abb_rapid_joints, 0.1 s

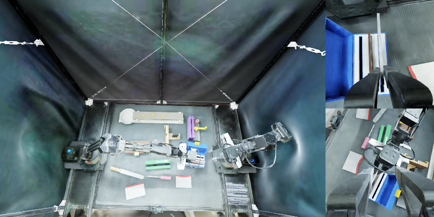R joints 24 -47 12 -10 78 -2, -57 -247 426, -13 72 -68, 92 35 18, 29. L joints -2 36 -24 -7 33 9, -35 -191 150, -9 -70 -70, -99 13 0, 4. Camera -218 -1 1239, 44 -1 -90, 2 -100 2
T_ROB_R: MoveAbsJ [23.8,-46.8,11.8,-10.4,77.9,-2.1], vmax, fine, tool0;
T_ROB_R: g_MoveTo 29.3;
T_ROB_L: MoveAbsJ [-1.5,35.9,-23.7,-6.5,32.7,8.6], vmax, fine, tool0;
T_ROB_L: g_MoveTo 3.8;

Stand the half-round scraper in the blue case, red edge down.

T_ROB_R: MoveAbsJ [22.5,-51.9,23.9,-6.8,68.7,-1.7], vmax, fine, tool0;
T_ROB_R: g_MoveTo 29.9;
T_ROB_L: MoveAbsJ [-1.6,36.1,-23.5,-6.2,32.4,8.5], vmax, fine, tool0;
T_ROB_L: g_MoveTo 0.0;
